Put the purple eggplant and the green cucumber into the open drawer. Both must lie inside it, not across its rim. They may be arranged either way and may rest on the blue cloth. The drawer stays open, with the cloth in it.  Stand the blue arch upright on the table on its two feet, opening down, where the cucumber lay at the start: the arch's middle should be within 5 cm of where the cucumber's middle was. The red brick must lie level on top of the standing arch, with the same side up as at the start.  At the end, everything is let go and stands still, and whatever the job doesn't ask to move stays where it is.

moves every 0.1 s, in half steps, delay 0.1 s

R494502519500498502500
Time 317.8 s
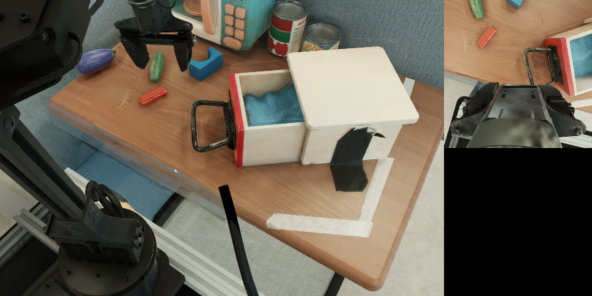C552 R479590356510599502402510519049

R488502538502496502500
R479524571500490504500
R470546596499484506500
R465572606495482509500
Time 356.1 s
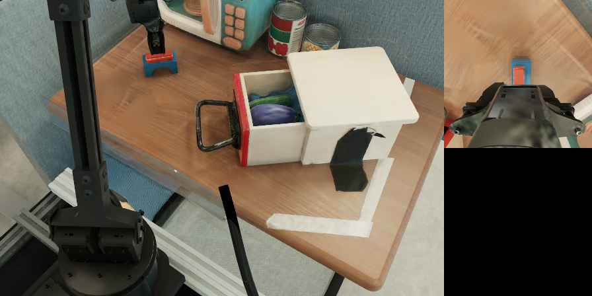C552 R473605391500600497521497402036

R500456500
R500478500
R500490498
R500492498
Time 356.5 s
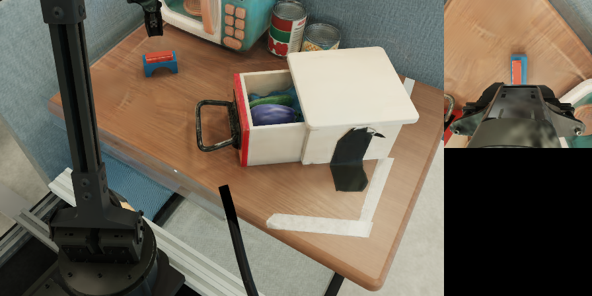C552 R473602391500600498521498402036

R500492498
R500490498
R500492500
R498496500
hold
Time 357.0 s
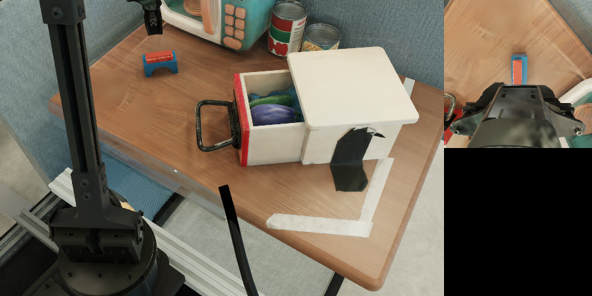C552 R473601391500600498521498402036

hold
hold
hold
hold
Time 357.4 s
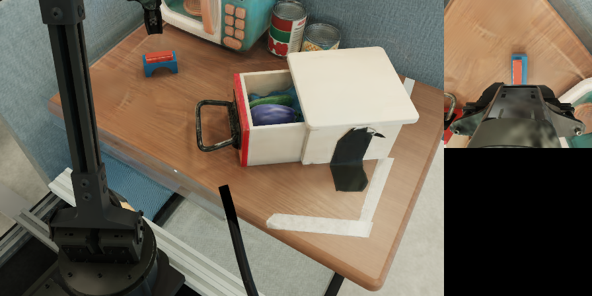C552 R473601391500600498521498402036

hold
hold
hold
hold
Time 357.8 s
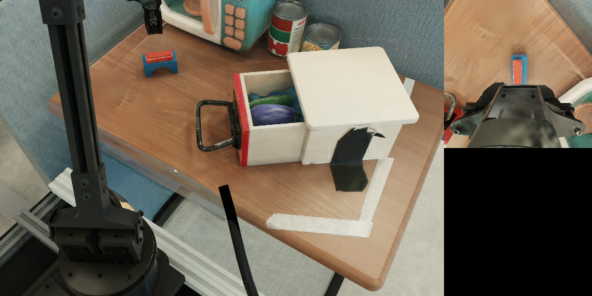C552 R473601391500600498521498402036

hold
hold
hold
hold
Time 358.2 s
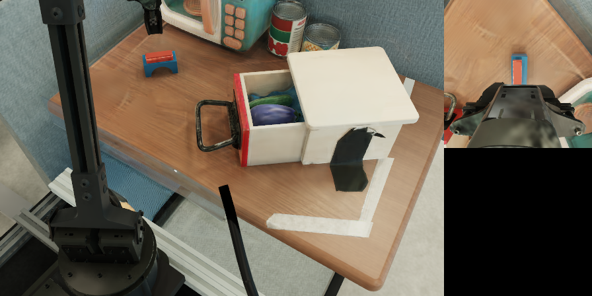C552 R473601391500600498521498402036

done
